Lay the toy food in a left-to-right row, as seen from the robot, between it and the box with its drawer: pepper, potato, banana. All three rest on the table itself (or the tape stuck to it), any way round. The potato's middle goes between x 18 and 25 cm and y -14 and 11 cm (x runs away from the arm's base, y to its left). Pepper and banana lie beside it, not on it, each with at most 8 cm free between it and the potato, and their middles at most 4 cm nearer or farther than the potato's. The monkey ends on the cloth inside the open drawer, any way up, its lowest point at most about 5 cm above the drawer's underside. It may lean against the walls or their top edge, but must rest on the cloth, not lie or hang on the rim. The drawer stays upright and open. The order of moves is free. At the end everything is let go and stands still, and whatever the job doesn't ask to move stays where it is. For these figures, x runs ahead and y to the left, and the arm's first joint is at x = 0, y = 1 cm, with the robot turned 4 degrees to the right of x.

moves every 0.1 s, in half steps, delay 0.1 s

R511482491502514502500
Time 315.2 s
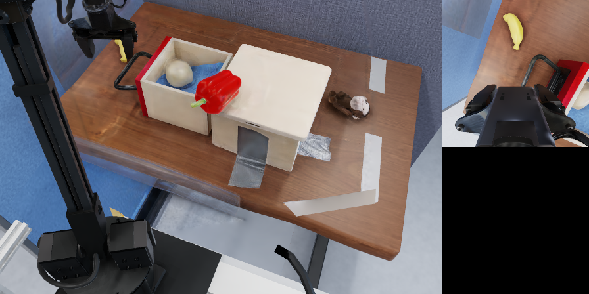C555 R456611374496599514400496499056

R514460486506522503500
R530458469506524501500
R539458462508520501500
R543464459504518500500
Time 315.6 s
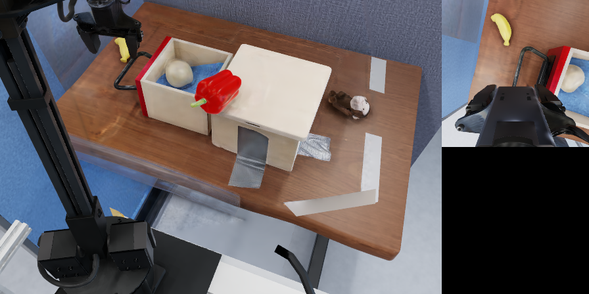C555 R461606370496599516401494514056

R548466457504520502500
R548470455506520503500
R548472455506520501500
R527482473504510500500
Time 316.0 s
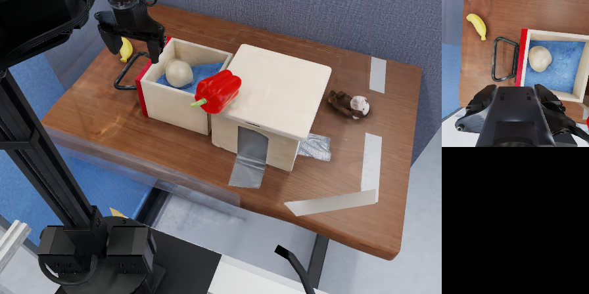C555 R472600361499598519404493528056

R525482473502512502500
R537478462504518502500
R548472455506522503500
R527480473504514502500
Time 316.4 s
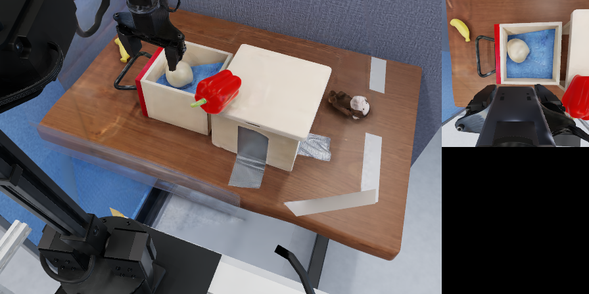C555 R480596354500598521409491541056

R527482473504512500500
R537478462504514502500
R548472455506520503500
R529482473504512500500
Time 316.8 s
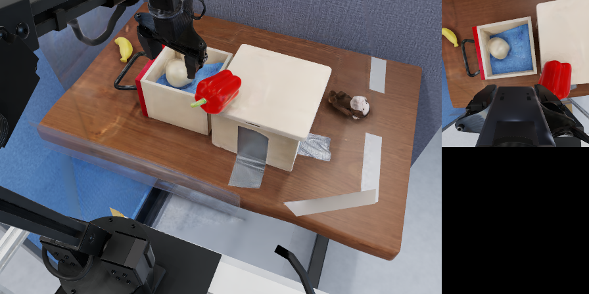C555 R488592347501597523415489551056

R527488477504510500500
R529492473502512502500
R531490474502514500500
R525492481504510500500
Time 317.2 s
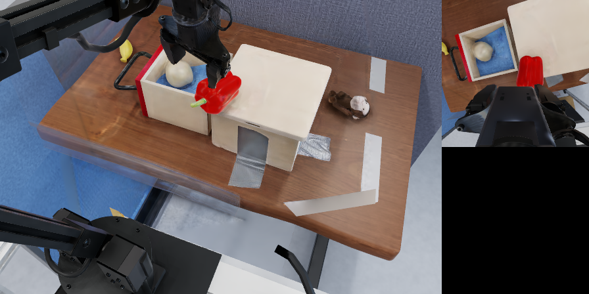C555 R495589342503597524421487560056

R518494484504508500500
R511502489502510500500
R506508497502510500500
R506510501504508500500
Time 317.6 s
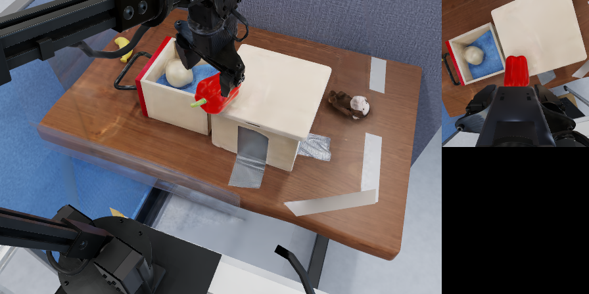C555 R498589338504597524426486566056

R508510501504510500500
R508510501504510500500
R508510503504510500500
R504508502504508500500
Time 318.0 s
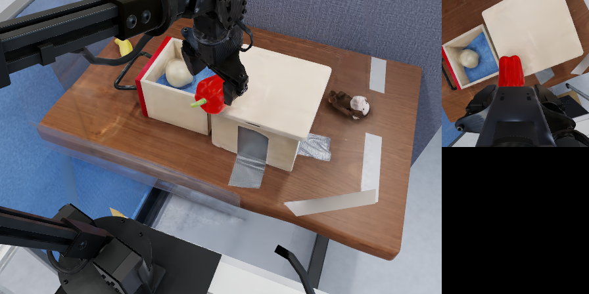C555 R500591337505597525431485571056

R501502504
R499500506
R499498506
R499498506
R497498506
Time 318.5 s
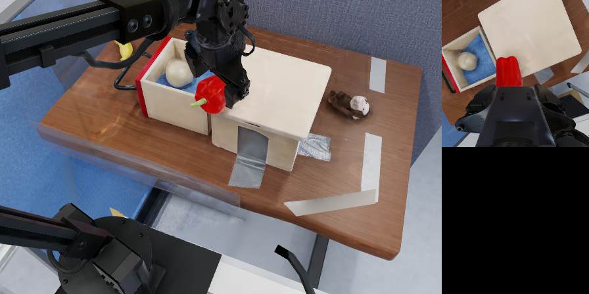C555 R501592337505596526433484572056

R498500504
hold
hold
hold
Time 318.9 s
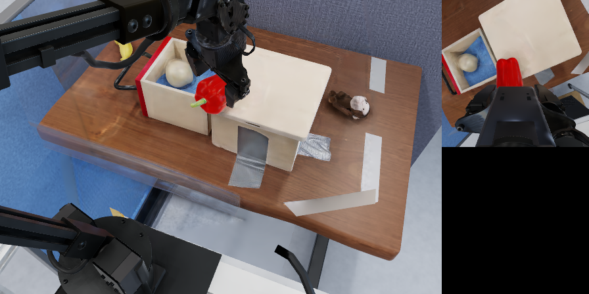C555 R501592337506596527433484573056

R499510510
R500522520
R500532518
R499538512
R499534508
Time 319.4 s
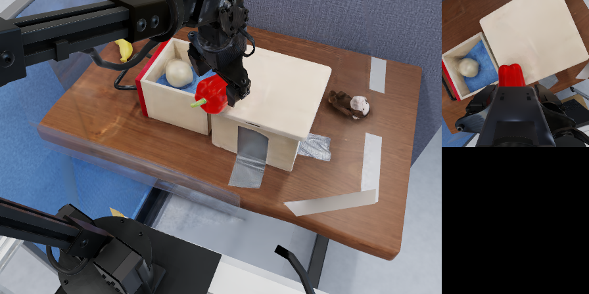C555 R502595341507596528434483573056

R499528506
R500518504
R498510502
R498504502500498500460
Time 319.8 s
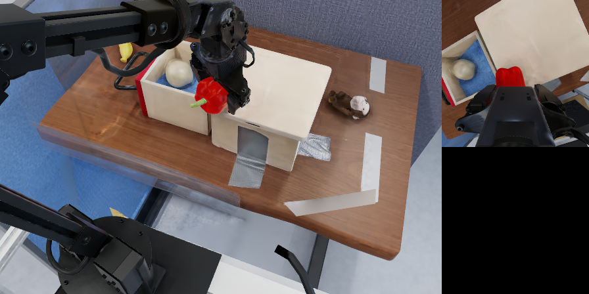C555 R502600342507596528434484573056

R498502500498498500460
R498502500498498500460
R498502500498498500460
R498502500498498500460
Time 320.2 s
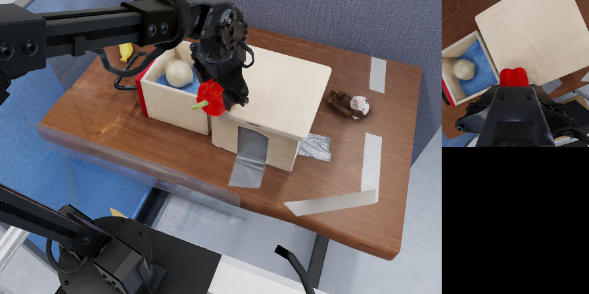C555 R502600342507596528433483573042

R500502500498500500460
R498492500
R498480500
R500470500
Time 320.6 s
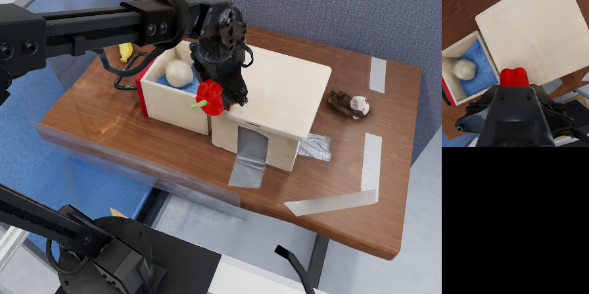C555 R501600342506596527434483573042

R502462500
R502472500
R502486500
R502494500
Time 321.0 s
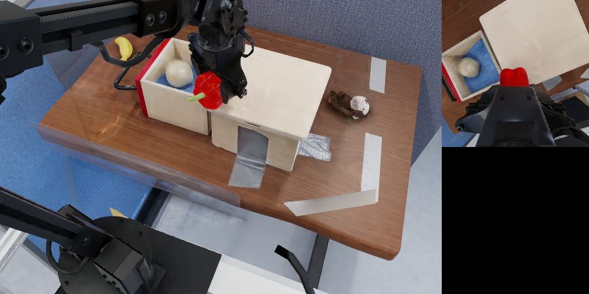C555 R501596342504596526434483573042

R504492500
R502492498
R502494498
R502496500
R502496500
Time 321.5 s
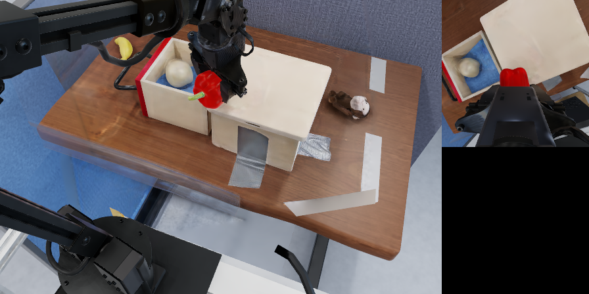C555 R501596342505596526434483573042

hold
hold
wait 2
R479502504
R459504507
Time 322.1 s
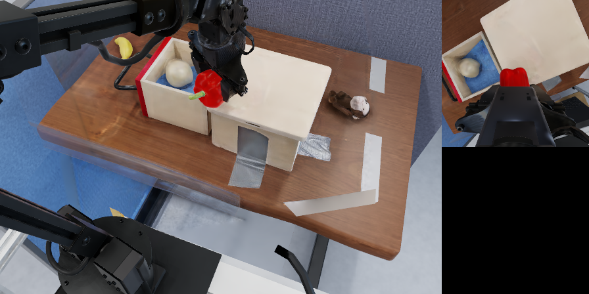C555 R501596342505596526435483574042

R438508511
R430514512
R436512512
R436510512
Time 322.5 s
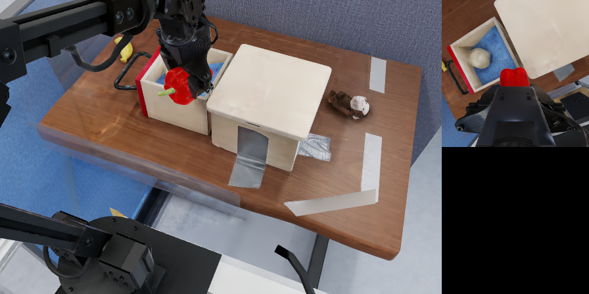C555 R489596344506597525436484575042

R432512512
R430512512
R430512512
R428516511
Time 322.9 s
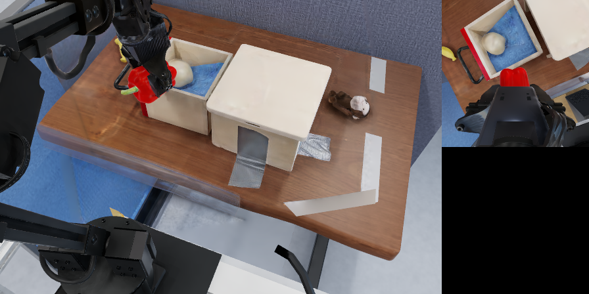C555 R477598346507596526436485575042

R430518512
R434528510
R436540510
R442542509
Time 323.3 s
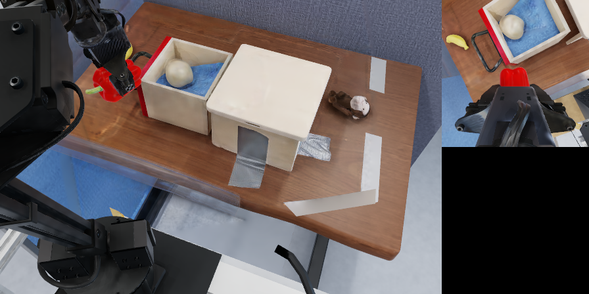C555 R464601349507596528436483575042

R463556504
R482568500
R491568495
R493546495
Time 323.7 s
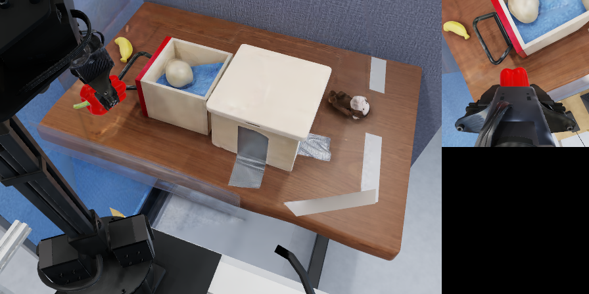C555 R458611351507596529435483574042

R497538494
R498538498
R499538494
R499532494
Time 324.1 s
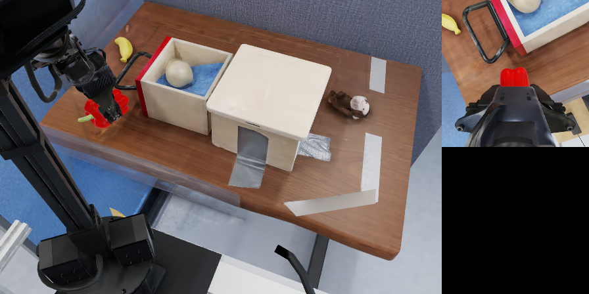C555 R457618351508596528435483574042

R499528496
R499524496
R499522496
R499520496
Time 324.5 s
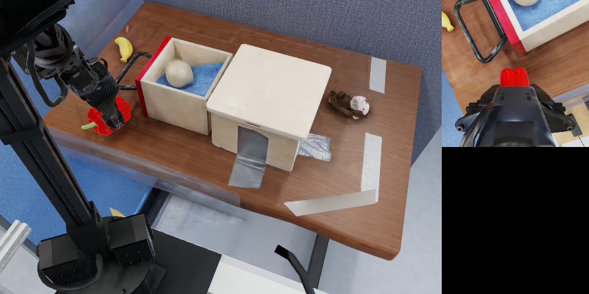C555 R457622351508596528435484574042

R499520494
R499516496
R499512496498498500515
R499508496500500500515
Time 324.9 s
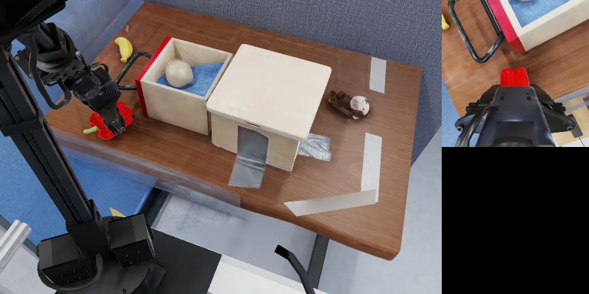C555 R457624351508596528435484574042

R496506498500500500512
R497508494
R499508494
R498504498
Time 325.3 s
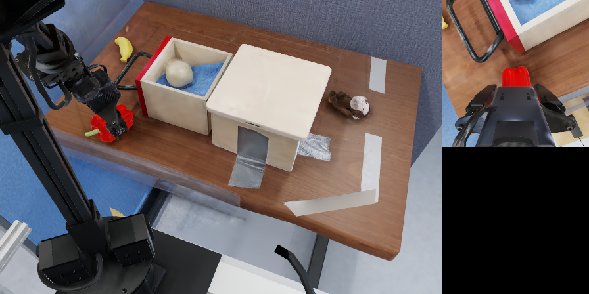C555 R457625350508596528435484574055

hold
hold
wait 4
R500476498
R497454494
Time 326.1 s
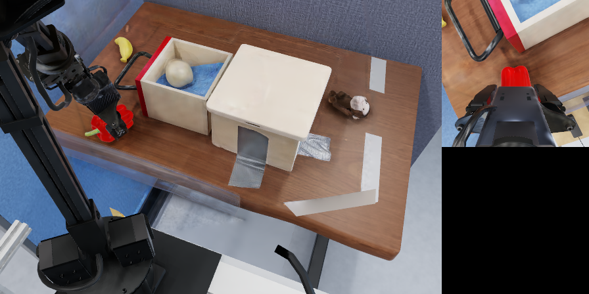C555 R457625350508596527434485574055

R499450492500492498500
R499450496500482498500
R499456496499474494500
R498458498501470492500
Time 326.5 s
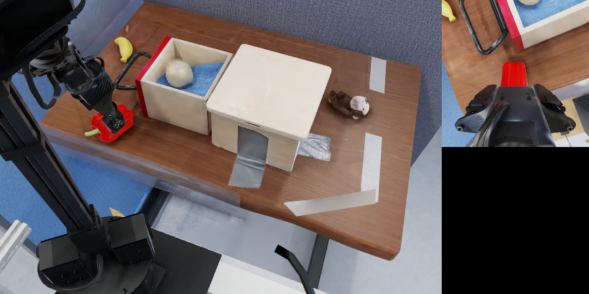C555 R457618348508596526426489566055

R502464500499468494500
R506468503499466494500
R515472508499468492500
R521474511499470492500
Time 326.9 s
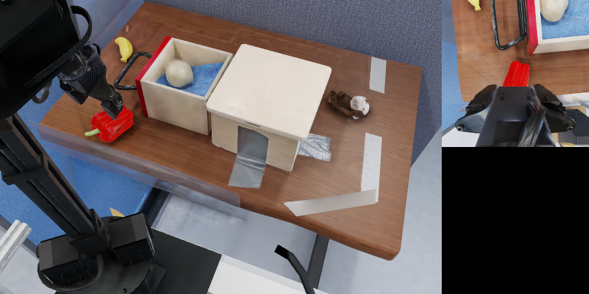C555 R457612347506596527410494542055

R528476516499472494500
R534478520497470494500
R536480521497470492500
R536484521497472492500
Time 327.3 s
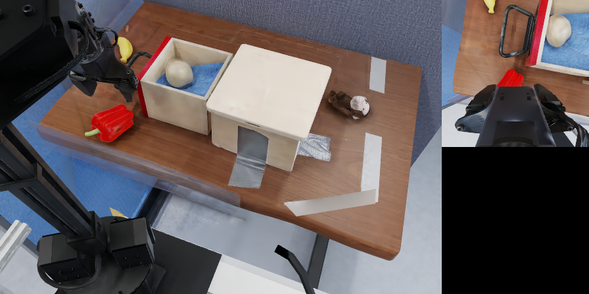C555 R462608351505596527401500517055

R536486519497472494500
R534486518499470494500
R534488518497470492500
R534490518495470491500
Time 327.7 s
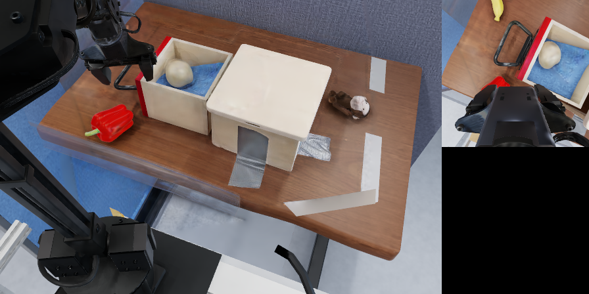C555 R468604355504596529401507491055

R534490518495470493500
R536490517497470494500
R536488519497472494500
R534488518495470493500
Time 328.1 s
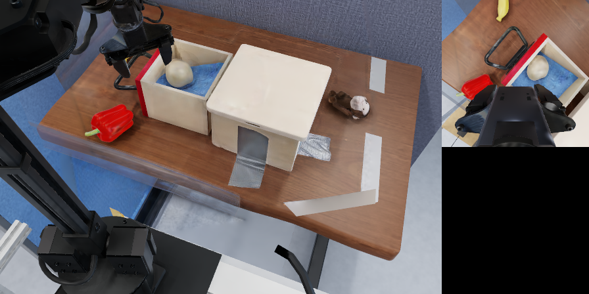C555 R475602358503596528407513465055

R530492518497468494500
R528496516497470494500
R525504513495470493500
R522506515497468494500
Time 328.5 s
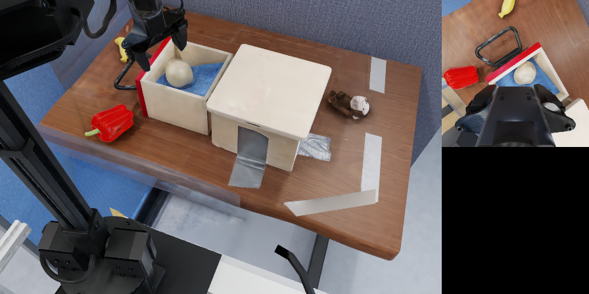C555 R480602362503596527420518442055

R519514512497468494500
R515518512497470494500
R509522509497470494500
R507522509499476496500
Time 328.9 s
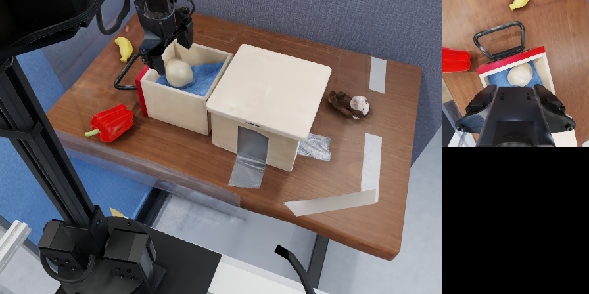C555 R483605364502597524439520423055

R505516509500482498500
R503512506500486498500
R501510506500488498500
R503512506500488498500
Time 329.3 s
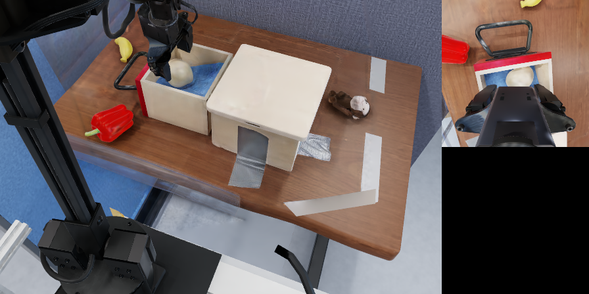C555 R484609365501597523452521415055

R503514504498488498500
R501512504500488498500
R501508504500492498500
hold
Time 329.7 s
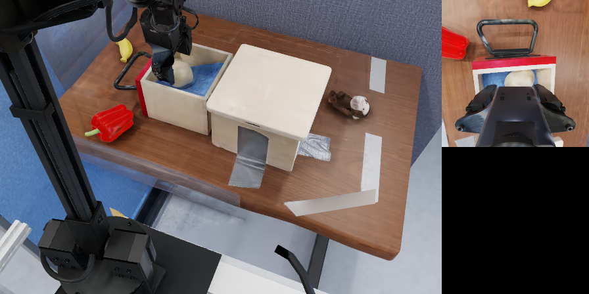C555 R484611366501597523460521411055

hold
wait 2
R501516506502500502500
R503532510501500504500
R501540508
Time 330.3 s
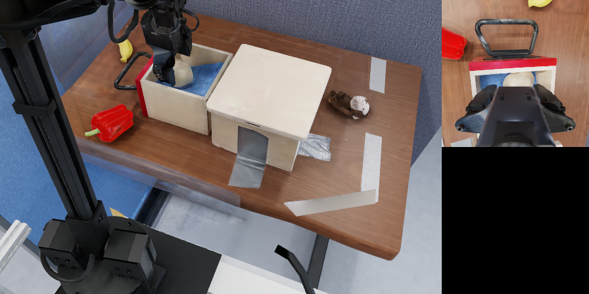C555 R484613367501597524462522410055

R501538506
R502522502
R500510500
R500506500500500500460
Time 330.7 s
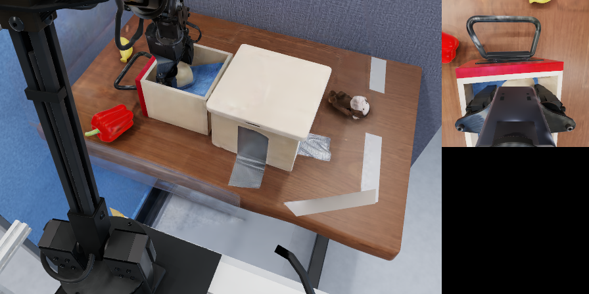C555 R485619368500597524461522411055

R500502500500500500460
R500502500500500502460
R500502498500500502460
R500502498500502500460
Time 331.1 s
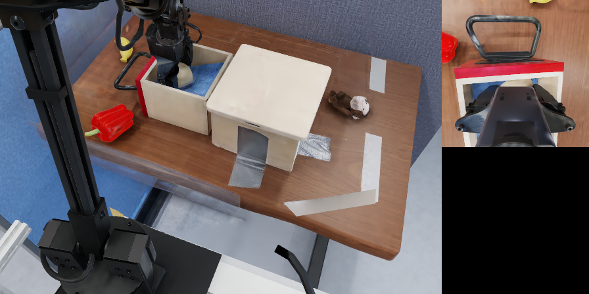C555 R485619369500597524462522410049

R502484496
R507468493
R507452495
R507446493
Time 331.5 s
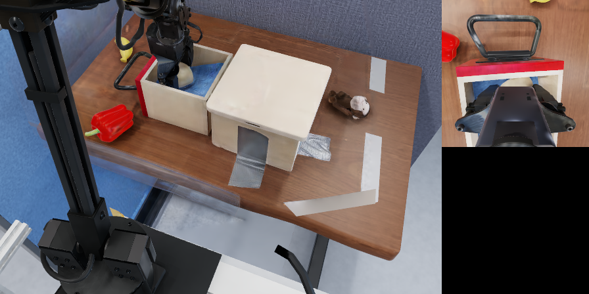C555 R485617368499597523461521410049

R502442496
R502442500
R504462500
R502484500
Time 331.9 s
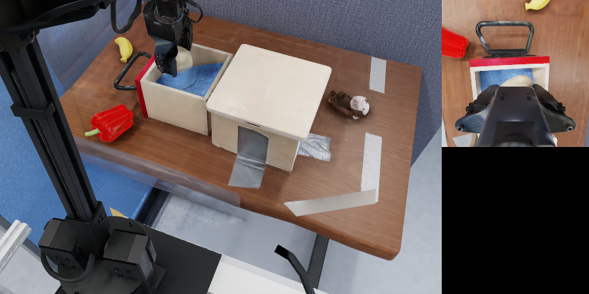C555 R485608367499597523461520410049

R500492498
R500492500
R502494498
R500494498
R502496500
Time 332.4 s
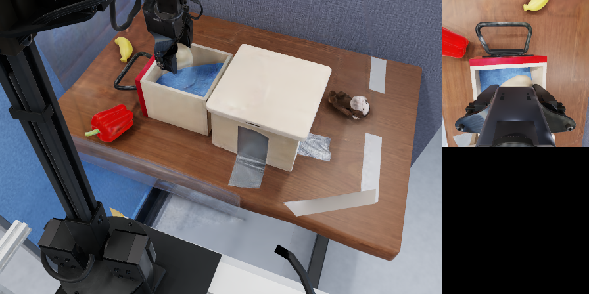C555 R485607367499597523461521410049

hold
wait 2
R492484483498498500490
R484470466
R474478450
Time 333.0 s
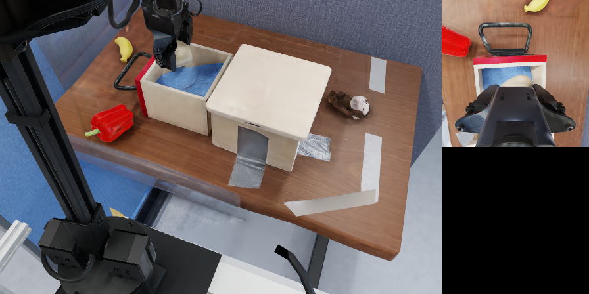C555 R485604366499597523461521410049

R467496438498498500490
R462504435
R475502461
R475512461498496498490
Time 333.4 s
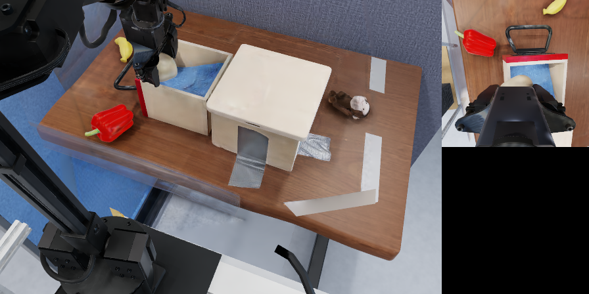C555 R480602354498598522460519411049

R472522446
R465524439
R476514463
R486536480498494500490
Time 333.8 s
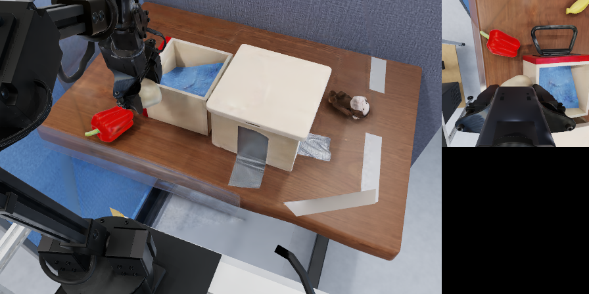C555 R474605344499598519460517410049

R490560485
R488570480
R492550485
R497542492
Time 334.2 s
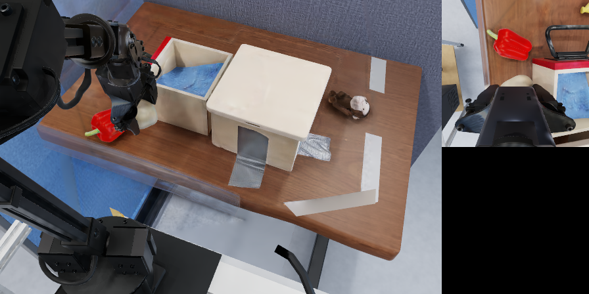C555 R473614341499598521461519410049

R496542498
R497542496
R497534496
R499528496
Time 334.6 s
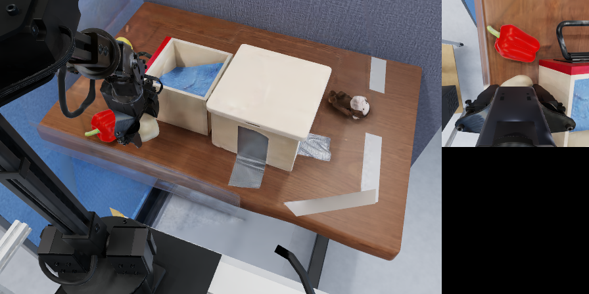C555 R472621341499598521461519410049

R499524496
R497522496
R497520496496496500490
R498520498
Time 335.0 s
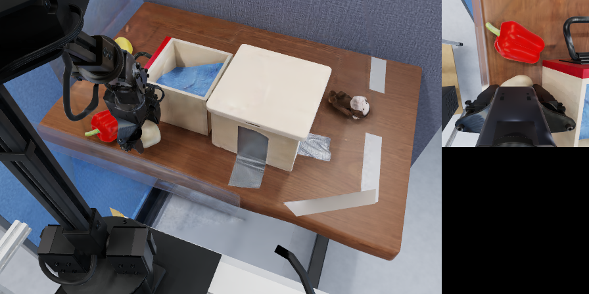C555 R473624341499598520461518410049

R496520498
R496514498
R497510496500498500514
R498506498500498500508
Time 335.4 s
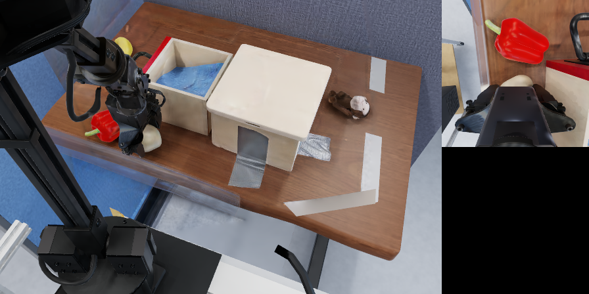C555 R473627341499598520461518410049

R498506498498498500506
R497506496
R496504498
R499504496
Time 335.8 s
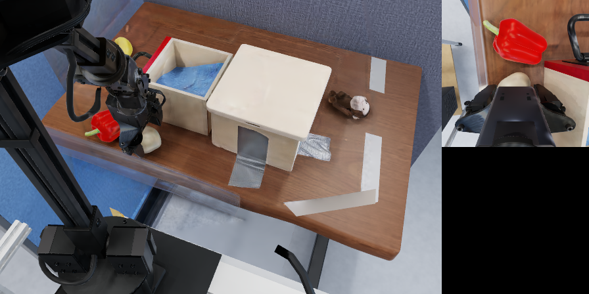C555 R473627341499598521461519410055

R497504496
R498504498
R498502498
hold
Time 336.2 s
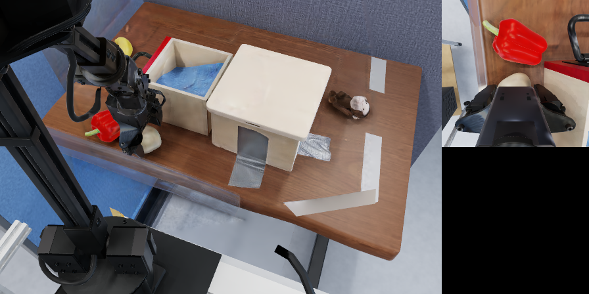C555 R473627342499598521461519410055

hold
R499476496
R499450494
R500418486496504500500
R501392488498508500500
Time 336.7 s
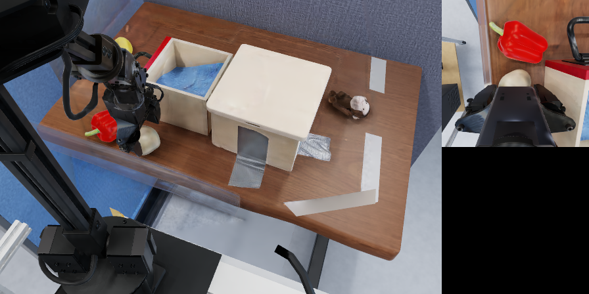C555 R472622339499599516462514409055

R531392508504510500500
R558402519504512500500
R576442521504514500500
R577476526504512500500
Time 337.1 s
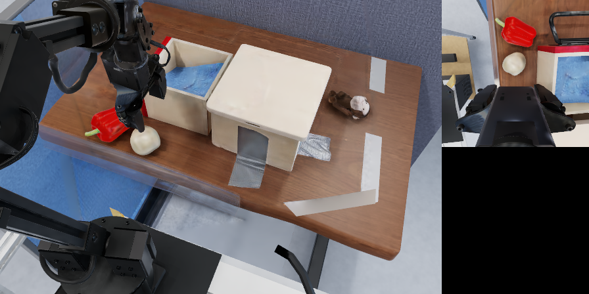C555 R478605338500599511459510409055

R578490522500512500500
R553492515500510500500
R553492513502510502500
R566492518502508502500
